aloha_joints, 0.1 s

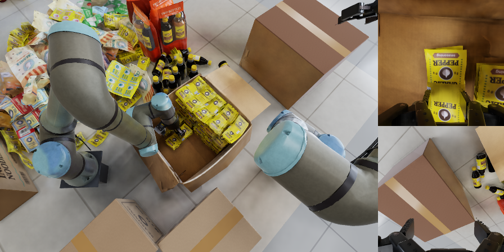R joints 46 -127 111 -96 -69 -41, 379 -537 619, 49 2 -87, -2 100 1, 88. L joints 13 -54 133 -178 -99 -29, 197 60 80, -11 -17 -98, 72 66 -20, 45. Camera -163 5 1120, 36 -1 -93, -3 -100 -1
[0.234, -0.939, 2.320, -3.107, -1.730, -0.511, 0.51, 0.799, -2.212, 1.936, -1.679, -1.213, -0.708, 1.00]

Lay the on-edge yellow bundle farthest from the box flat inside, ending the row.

[0.226, -0.956, 2.319, -3.067, -1.693, -0.514, 0.51, 0.799, -2.212, 1.936, -1.679, -1.213, -0.708, 1.00]
